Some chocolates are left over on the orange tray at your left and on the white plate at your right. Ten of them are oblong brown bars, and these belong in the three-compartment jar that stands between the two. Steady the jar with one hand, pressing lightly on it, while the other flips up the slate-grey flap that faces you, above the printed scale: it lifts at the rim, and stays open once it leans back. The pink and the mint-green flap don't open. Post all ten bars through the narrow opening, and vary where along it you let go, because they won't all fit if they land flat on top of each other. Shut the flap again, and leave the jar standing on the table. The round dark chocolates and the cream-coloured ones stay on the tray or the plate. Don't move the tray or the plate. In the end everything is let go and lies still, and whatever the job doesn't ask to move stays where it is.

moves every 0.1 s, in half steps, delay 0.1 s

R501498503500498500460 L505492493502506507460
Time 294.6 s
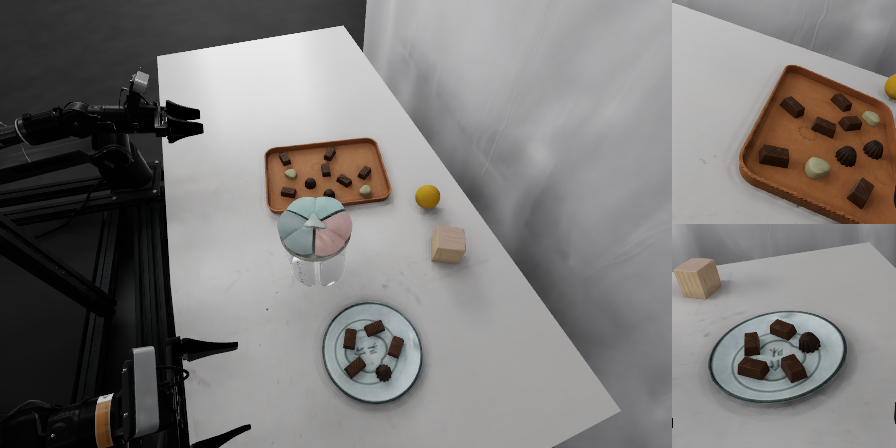C555 R466633272591526532530511405100 L421633411592525530537467413100

R502496505500498500460 L511484487506510513460
R505490510498494499460 L521470476509520522460
R507484515496492499460 L530460468514528528460
R511474523496488499460 L538456463515534531460
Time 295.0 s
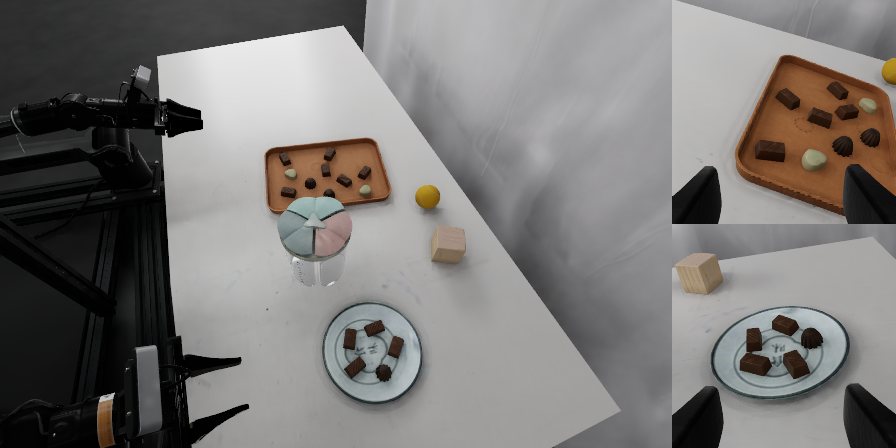C555 R466633274590529534532510406038 L424629409591533524533474409037

R514466528495486496462 L544458460517536531463
R517462536496484494478 L548462460517540531479
R518462540496482494500 L551464458517542529500
R518464545496482494500 L555468458514544526500
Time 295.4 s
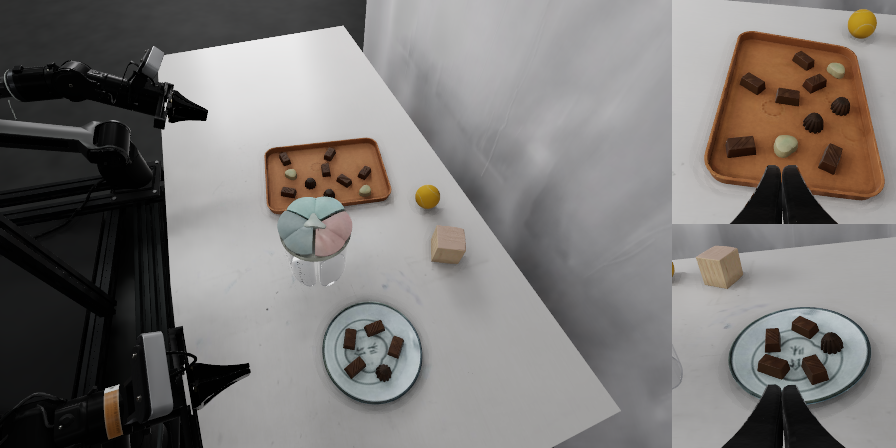C555 R468630278586531540540508409000 L431622403588547510517488402000

R520464547496480494500 L560468455510546525500
R520468552496480494500 L565470453509546522500
R520470553494480494500 L568472452510546520500
R517474555494480494500 L571478448509546518500
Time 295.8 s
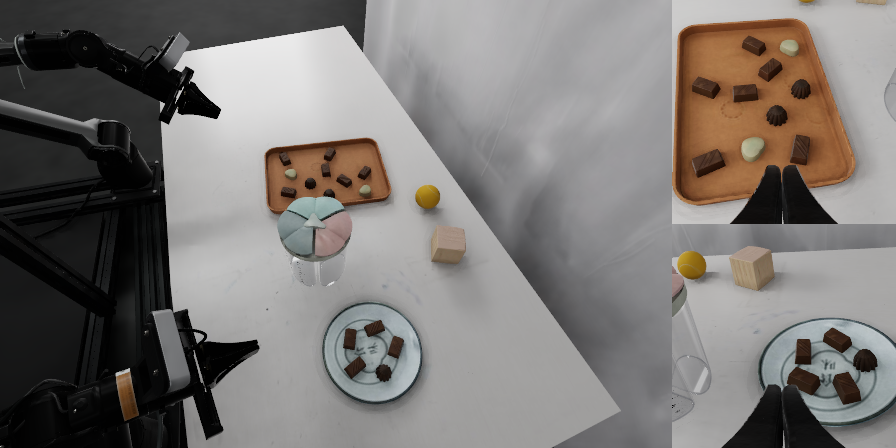C555 R471627286582532548549506413000 L441617397581558493494496400000

R516476557494478492500 L573482447509548516500
R513480560496478492500 L575488443508548513500
R513480560496478492500 L575492442506550513500
R508482543498486495500 L552496455501536509500
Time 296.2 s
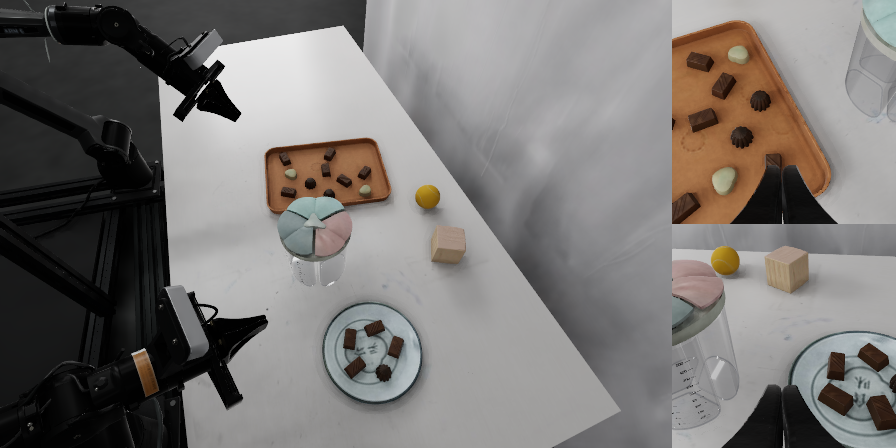C555 R473626295576533556558503419000 L453615390571566477469500405000

R506484542499486496500 L552500455502534507500
R507488547499484496500 L558500448500538506500
R504488542499486496500 L550500454501532504500
R504488544499486496500 L551506450501534504500
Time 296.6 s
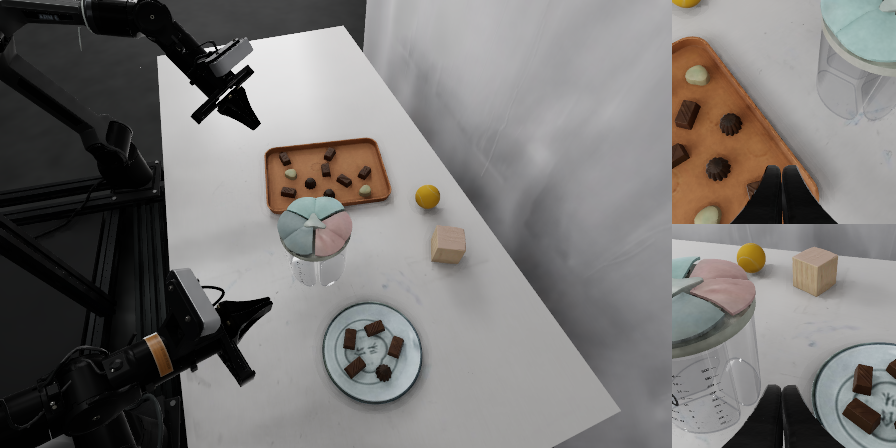C555 R473626301572534560564501423000 L462616384563570466452501412000

R503490547499484496500 L556508443499538504500
R504490544501486496500 L551508450499534504500
R502492543501486496500 L551512446497534503500
R501492545501486496500 L555516441497536503500
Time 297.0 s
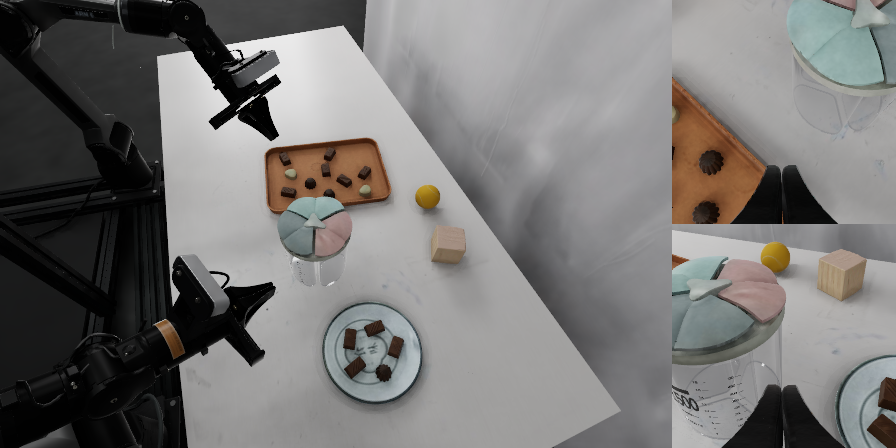C555 R474626307568535565569500428000 L471618378555572457438500422000

R499494544501486496500 L553516440497534501500
R499492540501488496500 L551522437497534501500
R498494537501490496500 L550522437496532501500
R499494534501490496500 L547522438496530501500
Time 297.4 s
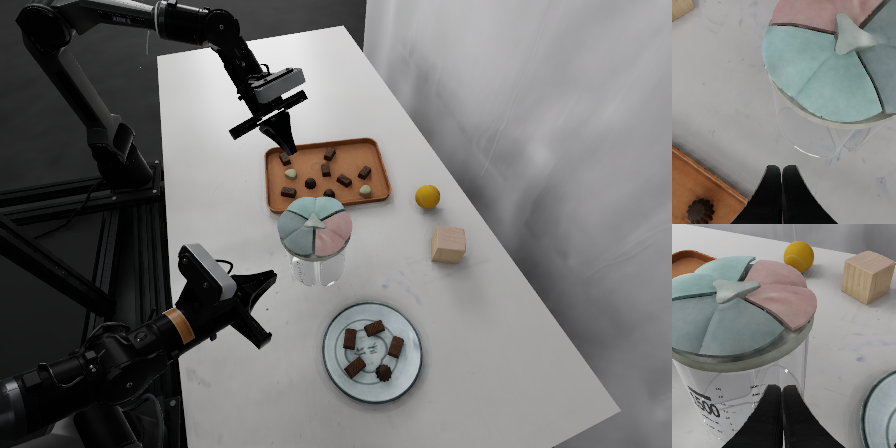C555 R473627313563536569574499433000 L480622371546572449425501433000

R501492528501492496500 L538518445496526501500
R500492523503494497500 L530514451496520501500
R499490521503494497500 L523510457496514501500
R500490519503494497500 L519508462496512501500
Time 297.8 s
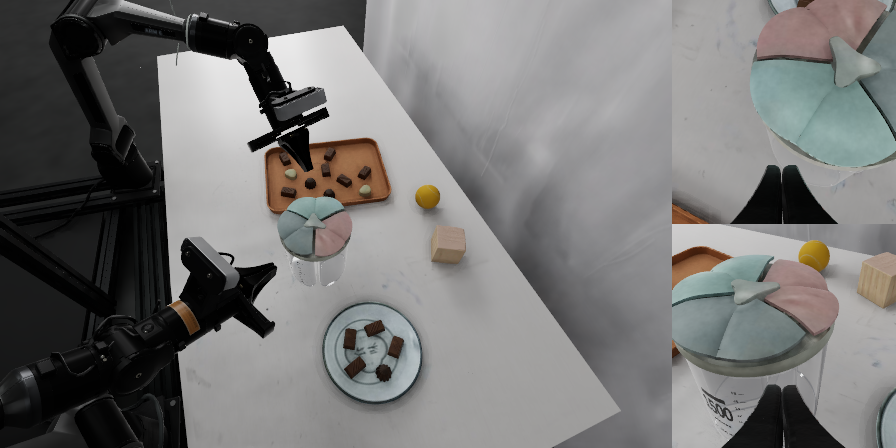C555 R473628315561537570576499435000 L487625365541572444419500442000

R500490517503496497500 L516506467496510501500
R501490515 L512504470496508501500
R501490515503496497500 L510504472495506502500
R502492513 L510504472495506502500
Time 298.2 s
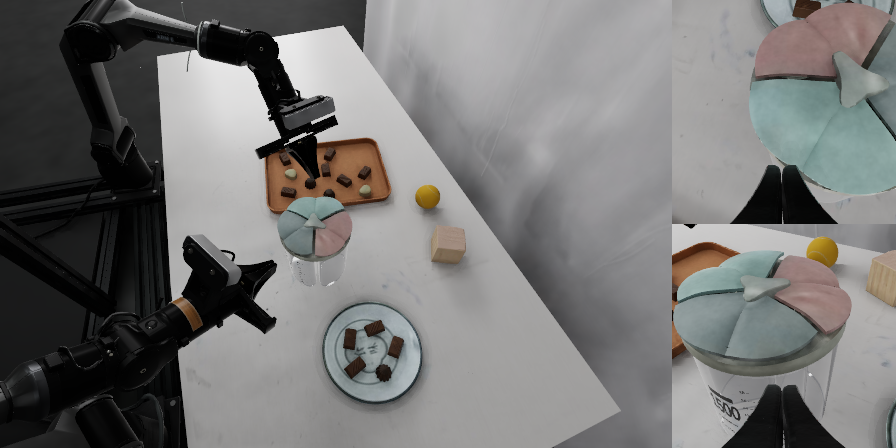C555 R473629317560538571577499436000 L489626362539572443417501444000

R502490513 L510504472495506502500
R502490513 L507504473496506501500
R502490511 L503500478496506501500
R503488510 L500498483496504501500
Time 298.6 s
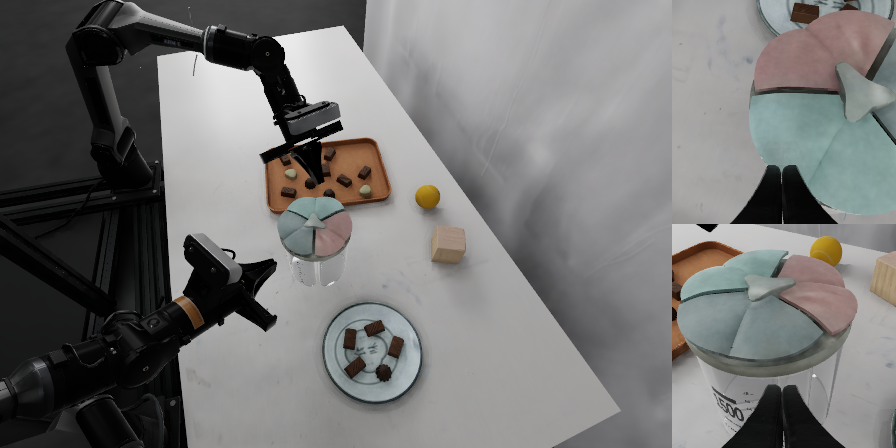C555 R472630318559538571577499437000 L491627360538572442416501446000

R502488507 L499496485495504502500
R502488507 L499498485495504502500
R502488507 L497498484
R502490507 L498498489
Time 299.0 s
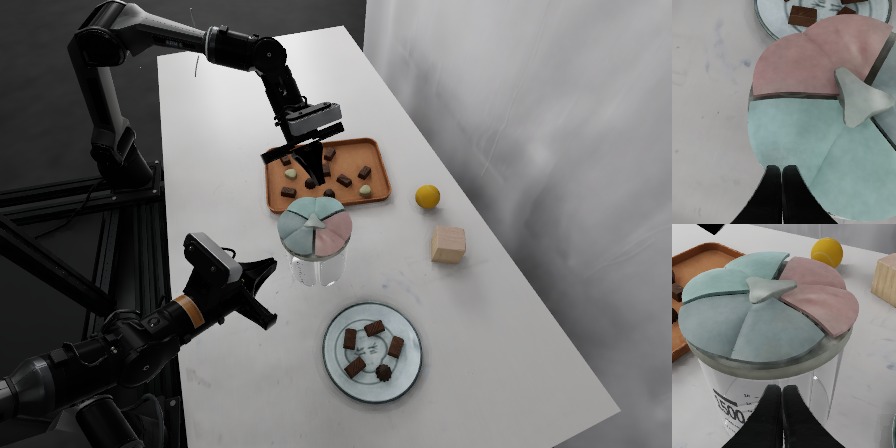C555 R473629318559537572577499437000 L491627359537571441416499446000

R501494504 L498498493
hold
hold
hold
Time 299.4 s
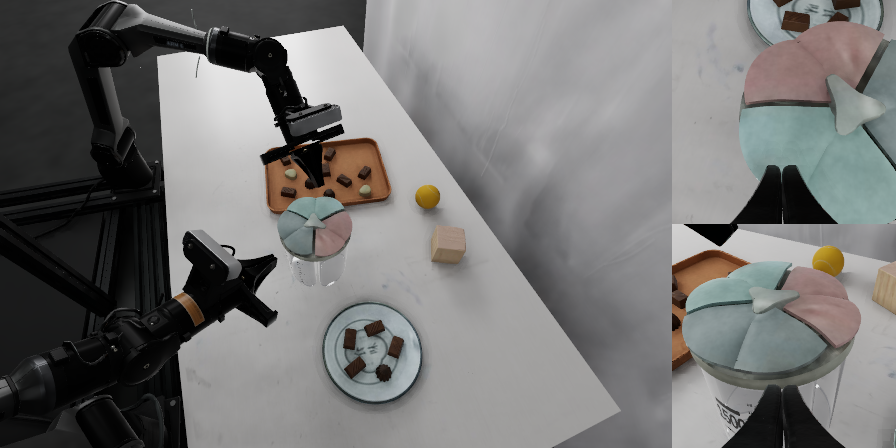C555 R473628319559536572578499437000 L491627358536571440415498447000

hold
R501514504 L505504491
R503528510 L508506484
R505544517 L512514477
R507558517 L517518474
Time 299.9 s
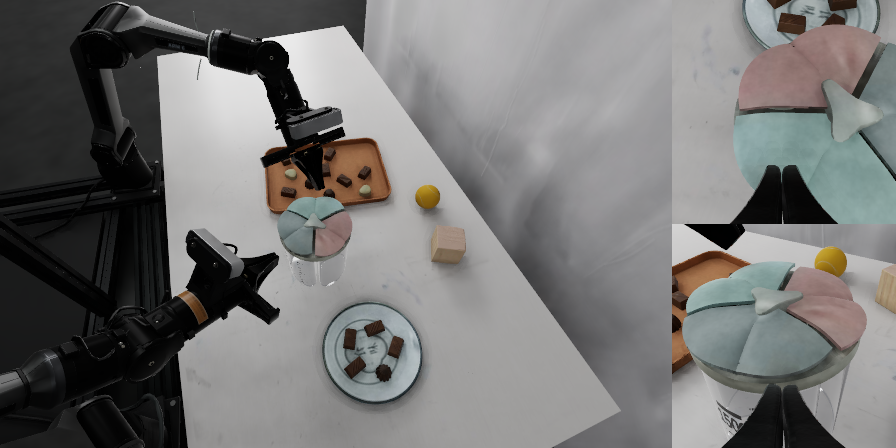C555 R473631321559535573578499437000 L491628355535571439414498449000

R510550520 L517522483
R514538522 L516522491501494498500
R514522520 L513522498501494498500
R514508520 L509526503
